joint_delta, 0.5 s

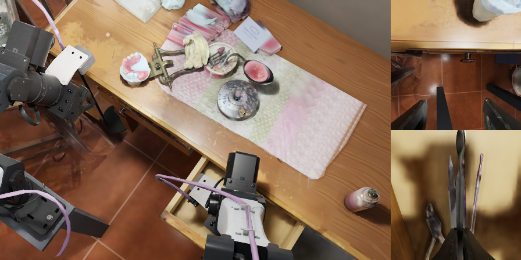R joints 24 98 32 -20 1 -63, 207 -141 -42, 6 1 -100, 100 -6 6, 5. L joints 14 64 29 -35 15 9, 222 240 58, 37 -17 -91, 0 -98 19, 50. Camera 92 -133 887, 24 16 -96, 56 -83 0

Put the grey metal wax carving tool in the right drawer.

R506544475587517485495 L500500500500500500501
